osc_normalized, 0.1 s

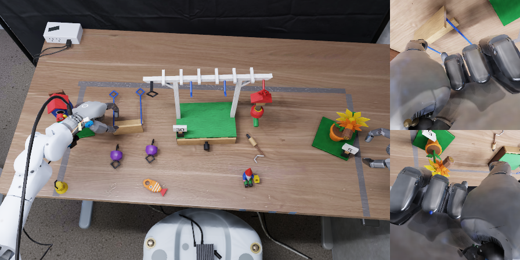R 399 -424 279, 12 52 -85, -95 30 5, 52, tips -51 -134 238, -48 -195 237, -20 -146 137, 1 -146 132, 19 -154 122. L 544 324 93, 6 -37 -93, 99 15 1, 34, tips -36 148 233, -34 190 234, -8 146 136, 12 148 130, 31 153 121. Camera 26 25 1133, 43 2 -90, 5 -100 0

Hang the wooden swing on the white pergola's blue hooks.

[0.000, 0.000, 0.000, 0.000, 0.000, 0.000, -0.14, 0.000, 0.000, 0.000, 0.000, 0.000, 0.000, 0.000, 0.000, 0.000, 0.000, 0.000, 0.000, 0.000, 0.000, 0.000, 0.003, -0.011, -0.057, 0.001, 0.005, 0.005, 0.48, 0.008, 0.016, -0.006, 0.006, -0.016, -0.005, 0.000, 0.000, 0.000, 0.000, 0.000, 0.000, 0.000, 0.000, 0.000]
